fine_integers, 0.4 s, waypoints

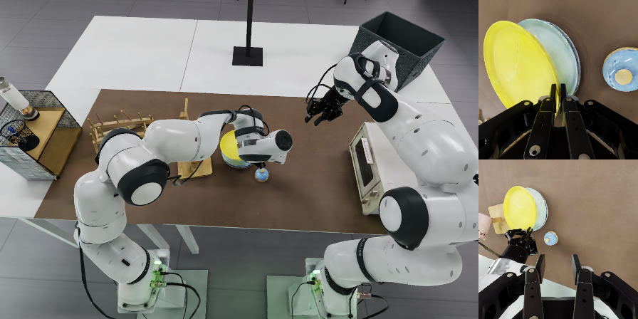R 494 -267 302, -2 42 -91, 4 -91 -42, 42. L 456 -39 88, 40 28 -87, -72 -50 -49, 7. Camera -183 -1 1040, 55 1 -84, 4 -100 2
49357,-26703,30247,-27066,-603,135,4151,45642,-3882,8817,-23667,12404,-3189,732

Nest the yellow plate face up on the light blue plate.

49347,-26716,30244,-27077,-622,141,4189,45497,-3939,8937,-23640,12418,-3163,40
